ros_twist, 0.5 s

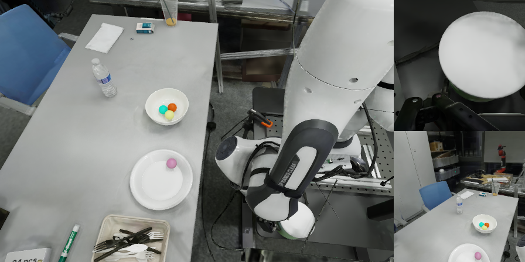R 127 245 37, -60 25 -76, 39 92 -1, 87. Camera 378 403 776, 5 -51 -86, -100 -9 0

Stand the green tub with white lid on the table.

twist: {linear: {x: 0.001, y: 0.000, z: 0.000}, angular: {x: 0.00, y: 0.00, z: 0.00}}
gripper: {position: 0.087}
